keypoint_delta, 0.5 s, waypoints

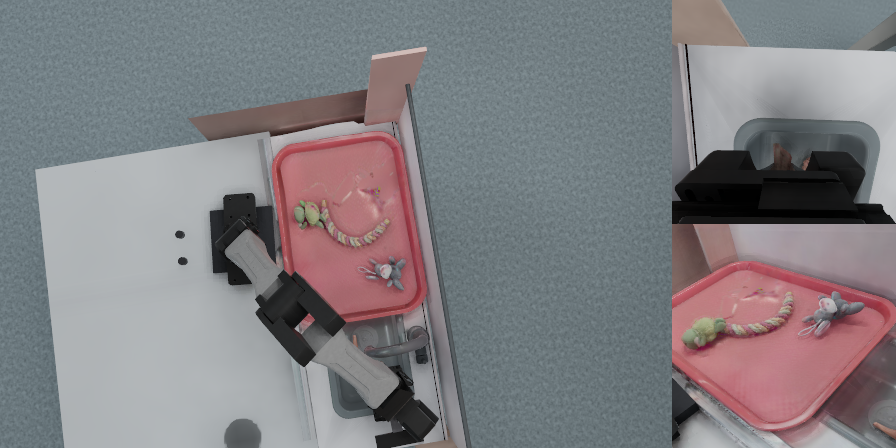R 98 1179 -202, 4 97 -22, -98 0 -19, 21. Camera 1168, 0 99 11, 100 0 0

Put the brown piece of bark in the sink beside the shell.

R496527497475501498516500506
